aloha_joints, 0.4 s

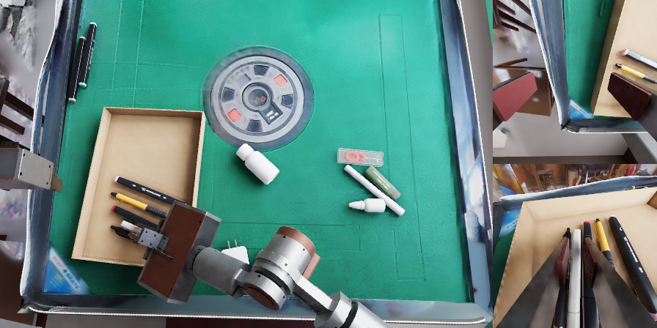R joints 128 -104 -144 -61 43 41 -24, 393 247 38, 30 79 -54, 93 -36 -1, 16. L joints -114 -87 104 -109 -11 132 -19, 467 424 111, 0 1 -100, 0 -100 -1, 84. Camera 350 26 763, 24 3 -97, 2 -100 -2
[-1.998, -1.525, 1.823, -1.896, -0.190, 2.298, -0.333, 1.00, 2.240, -1.822, -2.505, -1.062, 0.748, 0.710, -0.412, 0.19]

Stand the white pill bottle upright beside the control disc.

[-1.998, -1.525, 1.823, -1.896, -0.190, 2.298, -0.333, 1.00, 2.240, -1.822, -2.506, -1.060, 0.749, 0.708, -0.413, 0.30]
